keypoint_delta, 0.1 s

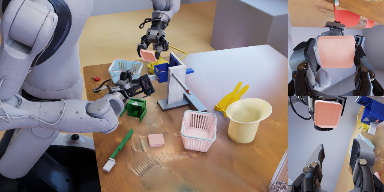R -28 579 943, 43 -12 90, 36 93 -4, 46. L 22 542 1024, -30 64 -71, 87 -11 -48, 63. Camera 822, 0 59 81, 100 0 0

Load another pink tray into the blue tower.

R497513491477545518486521502 L511496506491535536533538534
